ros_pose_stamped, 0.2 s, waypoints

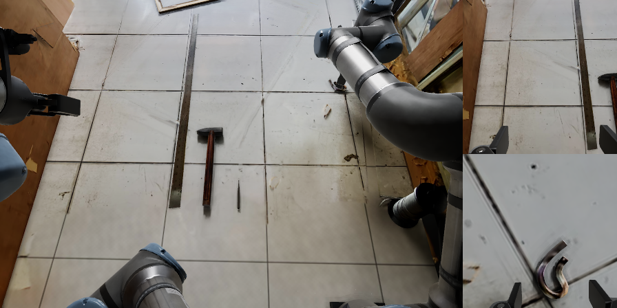R 798 -364 47, 0 0 -100, 90 -45 0, 68. L 370 363 430, 47 2 -88, 1 -100 -2, 88. Camera 41 18 892, 46 1 -89, 2 -100 -1
right_pose: {position: {x: 0.7977, y: -0.3638, z: 0.0467}, orientation: {x: -0.850, y: -0.526, z: -0.002, w: 0.001}}
right_gripper: {position: 0.0684}
left_pose: {position: {x: 0.3695, y: 0.3632, z: 0.4300}, orientation: {x: -0.970, y: -0.002, z: -0.245, w: 0.009}}
left_gripper: {position: 0.0876}

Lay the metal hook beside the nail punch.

right_pose: {position: {x: 0.7976, y: -0.3628, z: 0.0268}, orientation: {x: -0.849, y: -0.529, z: -0.003, w: 0.001}}
right_gripper: {position: 0.0680}
left_pose: {position: {x: 0.3696, y: 0.3633, z: 0.4299}, orientation: {x: -0.970, y: -0.001, z: -0.245, w: 0.008}}
left_gripper: {position: 0.0872}
